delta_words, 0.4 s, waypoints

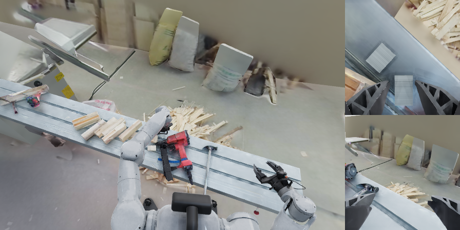R 517 908 378, -27 28 92, 96 2 28, 79. L -45 1072 677, -6 99 14, 91 0 41, 36. Camera 1090, 2 78 62, 100 -3 0

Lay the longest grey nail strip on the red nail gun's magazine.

L right 3 down 8 near 2 tipright 1 close 2
